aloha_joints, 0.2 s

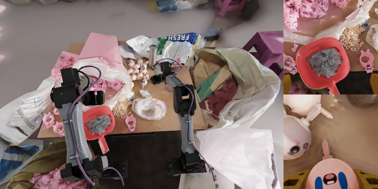R joints 7 142 110 -19 -14 -17, 604 -104 24, 58 32 -75, 48 -88 0, 45. L joints 12 77 99 -84 7 11, 272 256 313, 48 -2 -88, -1 -100 2, 93. Camera -119 24 936, 54 -2 -84, -5 -100 -1
[0.215, 1.339, 1.723, -1.471, 0.118, 0.193, 1.00, 0.121, 2.470, 1.914, -0.340, -0.247, -0.294, 0.48]

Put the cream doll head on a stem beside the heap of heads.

[0.215, 1.339, 1.723, -1.471, 0.118, 0.193, 1.00, 0.124, 2.470, 1.912, -0.343, -0.259, -0.297, 0.00]
